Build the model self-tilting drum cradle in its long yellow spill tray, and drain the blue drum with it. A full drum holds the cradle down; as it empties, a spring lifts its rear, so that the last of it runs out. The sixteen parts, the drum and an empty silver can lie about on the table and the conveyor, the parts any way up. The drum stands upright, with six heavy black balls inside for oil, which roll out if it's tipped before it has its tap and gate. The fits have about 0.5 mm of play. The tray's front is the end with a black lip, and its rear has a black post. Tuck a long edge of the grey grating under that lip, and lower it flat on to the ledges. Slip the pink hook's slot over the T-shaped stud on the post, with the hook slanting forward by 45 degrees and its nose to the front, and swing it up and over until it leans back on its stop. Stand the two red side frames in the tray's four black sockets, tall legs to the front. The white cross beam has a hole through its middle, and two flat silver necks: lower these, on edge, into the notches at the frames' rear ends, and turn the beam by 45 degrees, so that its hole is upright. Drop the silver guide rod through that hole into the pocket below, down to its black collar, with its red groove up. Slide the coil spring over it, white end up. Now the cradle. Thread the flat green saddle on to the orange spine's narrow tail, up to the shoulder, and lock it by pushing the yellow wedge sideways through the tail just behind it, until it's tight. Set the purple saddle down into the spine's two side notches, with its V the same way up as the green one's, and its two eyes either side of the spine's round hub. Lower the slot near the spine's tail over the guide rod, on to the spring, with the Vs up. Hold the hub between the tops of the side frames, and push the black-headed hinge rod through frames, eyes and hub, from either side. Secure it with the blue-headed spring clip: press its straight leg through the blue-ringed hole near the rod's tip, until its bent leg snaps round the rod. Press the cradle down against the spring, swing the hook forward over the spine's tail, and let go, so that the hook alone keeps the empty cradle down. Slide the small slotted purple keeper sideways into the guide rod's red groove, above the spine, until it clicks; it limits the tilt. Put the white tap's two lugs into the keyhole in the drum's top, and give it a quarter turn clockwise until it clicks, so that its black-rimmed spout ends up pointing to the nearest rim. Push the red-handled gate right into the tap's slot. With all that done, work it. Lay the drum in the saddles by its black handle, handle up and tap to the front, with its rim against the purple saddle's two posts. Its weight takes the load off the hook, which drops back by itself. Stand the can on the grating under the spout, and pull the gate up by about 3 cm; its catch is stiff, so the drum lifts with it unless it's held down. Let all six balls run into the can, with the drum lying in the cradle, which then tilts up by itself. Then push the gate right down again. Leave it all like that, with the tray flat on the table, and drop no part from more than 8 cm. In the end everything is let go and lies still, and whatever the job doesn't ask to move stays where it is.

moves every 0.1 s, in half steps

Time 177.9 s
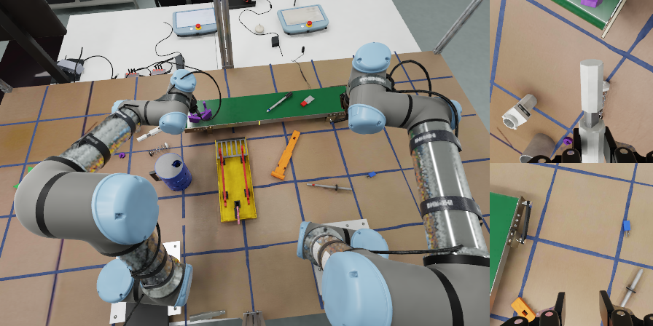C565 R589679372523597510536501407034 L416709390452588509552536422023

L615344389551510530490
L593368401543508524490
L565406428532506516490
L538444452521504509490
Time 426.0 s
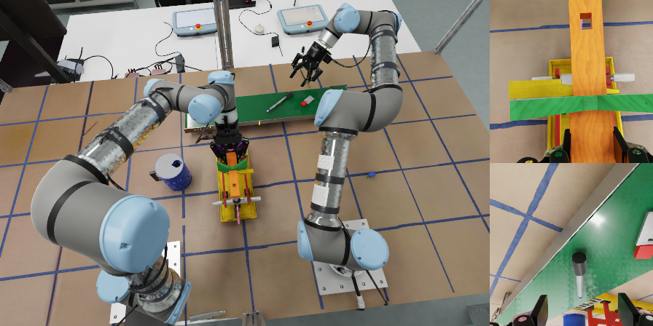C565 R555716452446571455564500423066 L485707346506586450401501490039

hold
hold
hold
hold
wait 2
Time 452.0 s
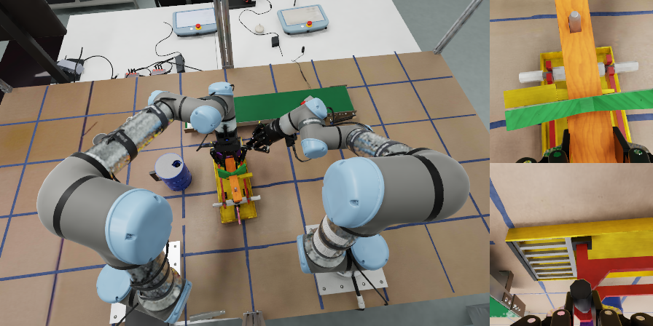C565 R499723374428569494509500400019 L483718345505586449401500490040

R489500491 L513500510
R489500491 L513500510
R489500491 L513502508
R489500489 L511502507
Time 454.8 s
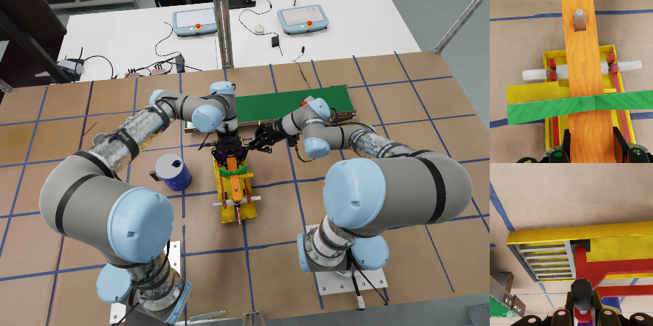C565 R502722374428569493509500400018 L485718345505586449401500490039

R506500497 L503500504
R506500497 L501502504
R506500499 L502502502
R504502499
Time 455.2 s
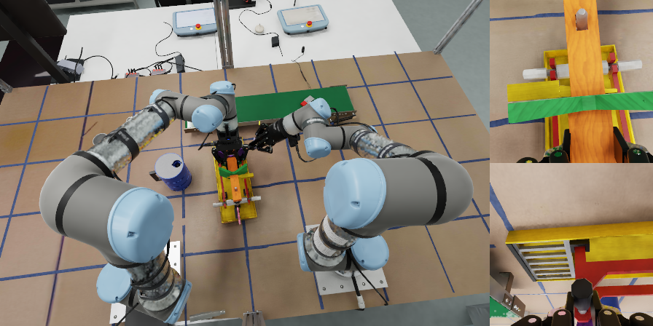C565 R502722374428569493510500400018 L485717346506586450401500490039

R504502499
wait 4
R502500498 L502502500
R504500497 L502502500500502500490
R506500497500502500490 L504502500
R506500497 L504500500500504500490
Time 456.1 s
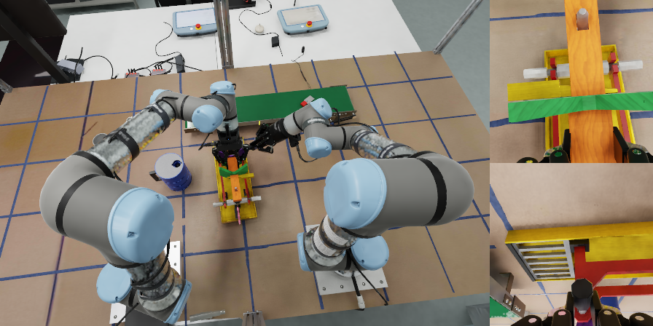C565 R503722374428569493509500400018 L485718346506586450401501490039

R508500497500504500490 L504500500
R508500497 L504500500
R508500497500506500490 L504500500500504500490
R508500497 L504500500
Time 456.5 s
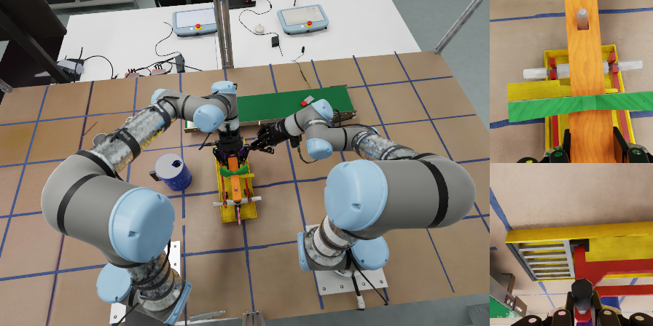C565 R504722373428569495508500400018 L486717346505586450400501491039

R508500497 L504500500500506500490
R508500497500506500490 L506500501
R506500499500502500490 L502500500
R506500501 L500502500500500500490
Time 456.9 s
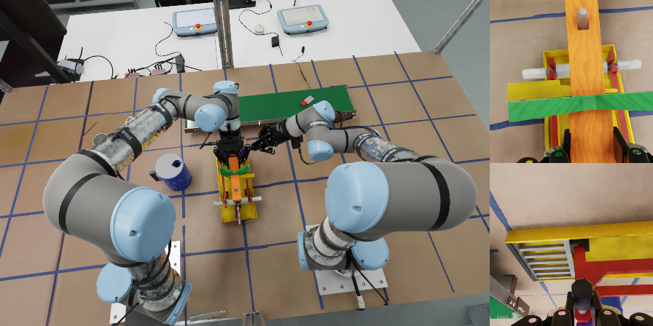C565 R505722373428569496506500400018 L486717346504586450400501493039

R504500500498498498490 L496502498
R504500500498496498490 L494502497500496500490
R504500500498494498490 L492502497
R504500502498492498490 L490502497498494500490
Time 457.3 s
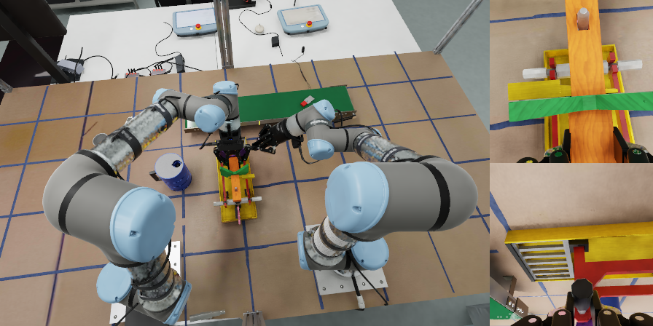C565 R505722373428569495507500400017 L486718346504586450400501493039

R504500502498494498490 L490500497
L492500499
L494500499
L494500499
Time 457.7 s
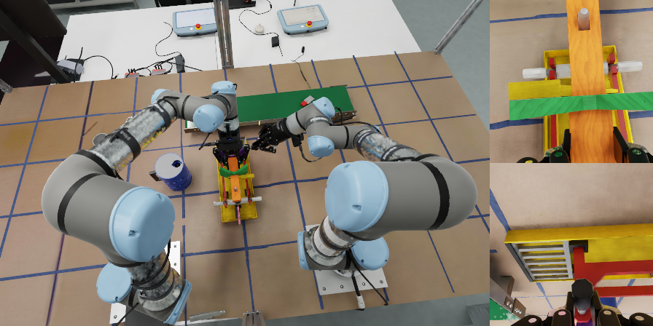C565 R506722373429570493509499400017 L486718346505586449400501492039

L496500500
hold
hold
hold
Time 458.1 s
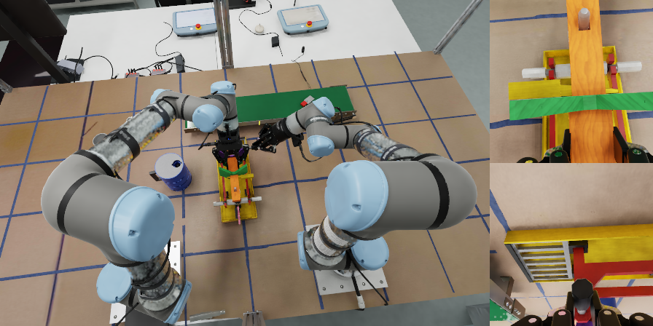C565 R506722373429570492510499400017 L485718346506586449400501491039

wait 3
R498500500
R496500500
R494500499
R494500499
R494500499
R494500499
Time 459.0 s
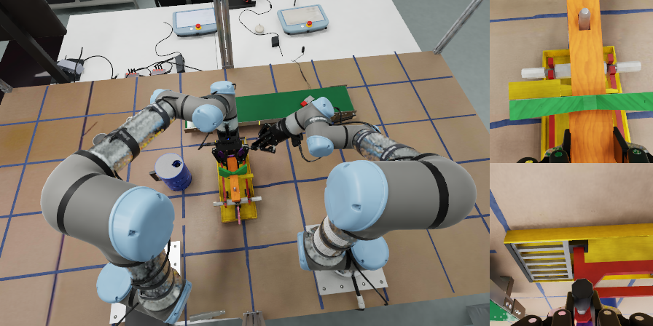C565 R505722373429570493509499400017 L485718346505586449400501491039

R494500499
R492500499
R492500499
R492498499
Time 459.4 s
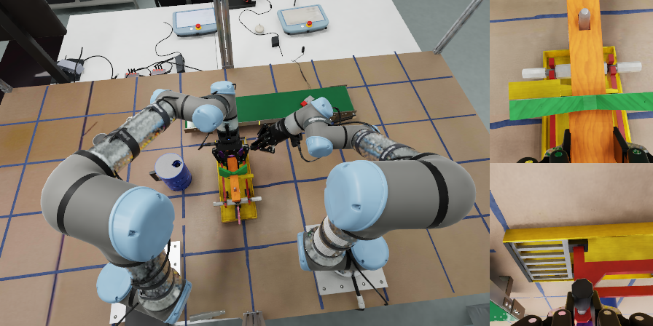C565 R505722373429570493509499400017 L485718345505586449400501491039

R492498499
R494498499
R494498499
R494500499
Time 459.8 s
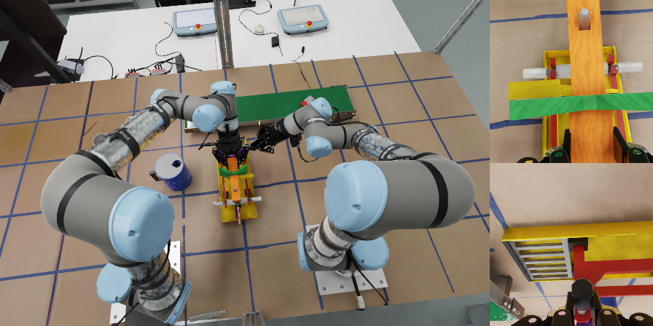C565 R504722373429570493509499400017 L485718345506586449400501491039

R492500499
R492500499
R494500499
R496498500
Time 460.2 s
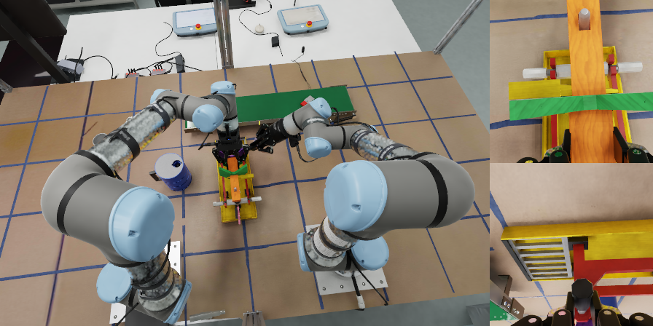C565 R503722373429570493509499400017 L485718345506586449400501491039

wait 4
R496500500
R494500499
R492500499
R490500499
R488500499
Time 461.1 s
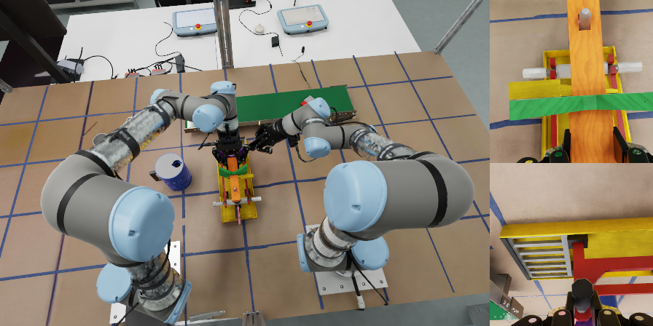C565 R502722373429570493509499400017 L485718345505586449400501491039

R488500499
R490500499
R490500499
R490500499
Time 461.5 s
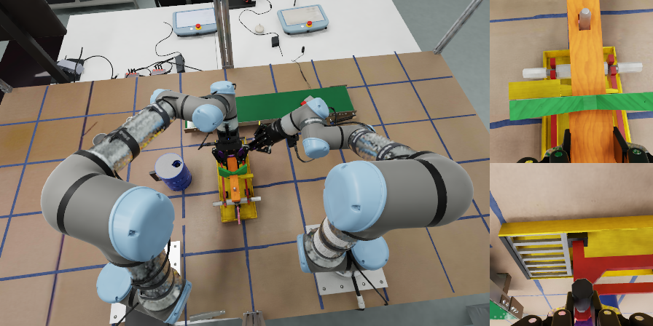C565 R501722373429570493509499400017 L485718346505586449400501491039

R492500499
R490500499
R490500499
R490500497
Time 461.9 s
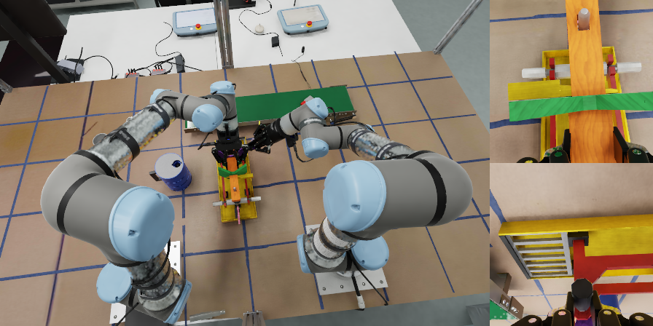C565 R500722373429570493509499400017 L485718346505586449400500491039

R488500497 L504500499
R488500497 L504500499
R488500497 L504500499
R489500495 L504500500
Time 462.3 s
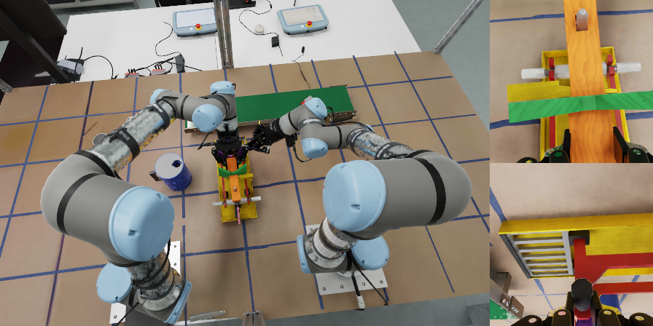C565 R500722373429570493509499400018 L485718345505586449400500491039

R487500494 L506500501
R487500494 L506500501
R489498495 L506498501
R489498495 L506498501
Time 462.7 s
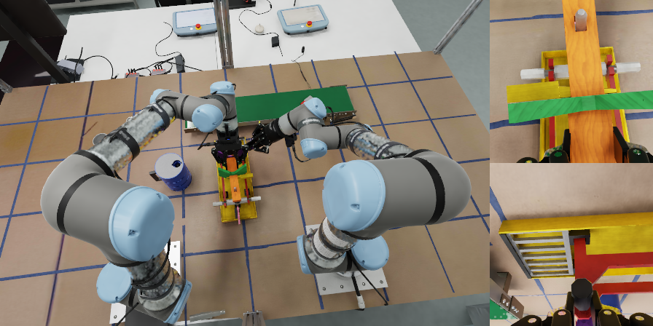C565 R499722373429570493509499400018 L484718345505586449400500491039

R491498495 L506498501
R491498495 L506498501
R491500493 L506498501
R491500493 L506498501
R493500493 L506500501
R493500493 L506500501
R493500493 L506498501
R495500493 L506498501
R495500495 L506498501
R495500495 L506498501
R495500495 L506498501
R495500495 L506498501
R495500495 L506498501
R495500495 L506498501
R495500495 L506498501
R495500495 L504500500500500498526
